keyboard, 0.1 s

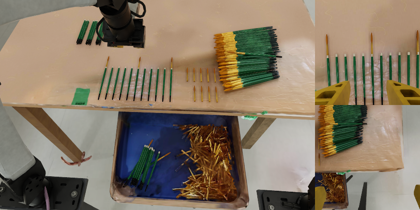R 381 251 329, 4 89 46, 100 0 -7, 94. L -93 427 473, 2 92 39, 100 1 -7, 39. Camera 561, -3 84 53, 100 4 0

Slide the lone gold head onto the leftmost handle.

esc
